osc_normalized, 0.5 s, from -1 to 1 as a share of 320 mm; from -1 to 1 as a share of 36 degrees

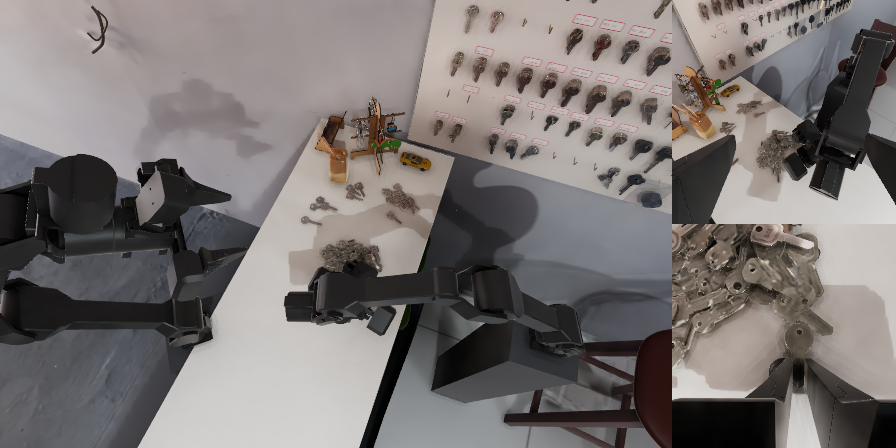R 82 28 16, 39 -18 -90, -50 -86 -5, 7. L 66 213 403, 33 -80 -51, -92 -38 1, 86. Camera -178 49 883, 46 3 -89, 3 -100 -2

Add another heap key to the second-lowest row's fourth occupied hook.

[0.000, 0.002, 0.039, 0.000, 0.000, 0.000, 1.00, 0.000, 0.000, 0.000, 0.000, 0.000, 0.000, -1.00]
